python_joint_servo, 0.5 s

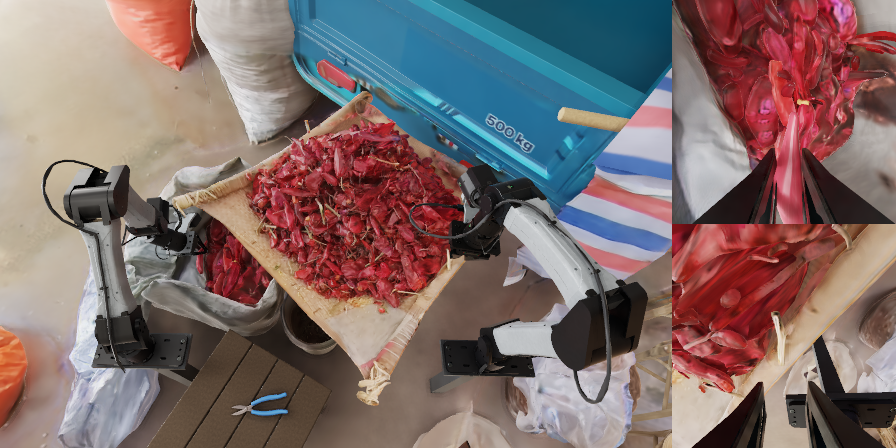R joints 18 75 64 -77 -4 24, 198 -321 624, 1 8 -100, -10 -99 -8, 31. L joints 9 141 58 -1 29 13, 343 377 306, 16 -45 -88, -13 -89 44, 19. Camera -193 -25 1428, 50 -1 -87, 2 -100 3
right.servo_j([0.322, 1.313, 1.122, -1.344, -0.075, 0.425])
right.gripper.move(0.031)
left.servo_j([0.163, 2.459, 1.007, -0.022, 0.498, 0.232])
left.gripper.move(0.019)

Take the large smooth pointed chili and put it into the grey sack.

right.servo_j([0.322, 1.313, 1.116, -1.345, -0.077, 0.425])
right.gripper.move(0.030)
left.servo_j([0.120, 2.668, 1.020, 0.166, 0.647, 0.166])
left.gripper.move(0.018)
